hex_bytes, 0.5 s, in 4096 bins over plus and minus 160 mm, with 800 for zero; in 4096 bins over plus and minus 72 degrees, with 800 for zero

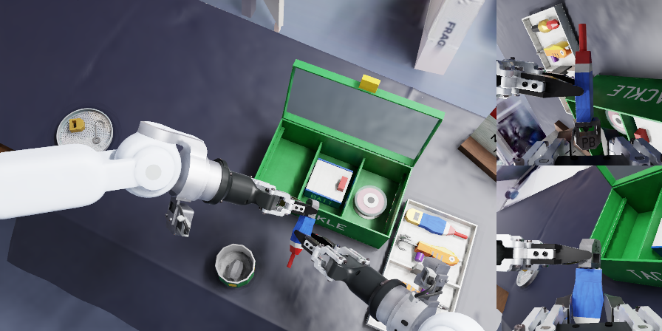R 97 885 238, -60 45 66, 69 71 14, 32. L 101 868 280, 84 54 -5, -43 72 54, 28. Camera 1026, 0 92 38, 100 0 0

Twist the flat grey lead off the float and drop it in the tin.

7FC7F27F77047F77DDC837F77F7803701805806D4D
